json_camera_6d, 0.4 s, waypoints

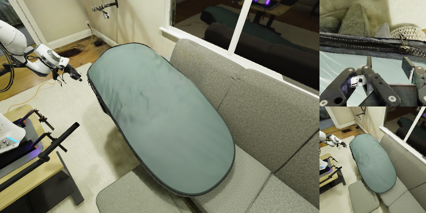R -646 -230 1339, 42 45 78, -44 -66 62, 55. Camera 1233, 0 -65 -76
{"arm": {"position": [-0.646, -0.230, 1.339], "rotation": [-0.794, 0.603, 0.081, -0.436, -0.656, 0.616], "gripper": 0.055}}

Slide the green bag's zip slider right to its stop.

{"arm": {"position": [-0.653, -0.230, 1.413], "rotation": [-0.789, 0.607, 0.096, -0.425, -0.652, 0.628], "gripper": 0.055}}
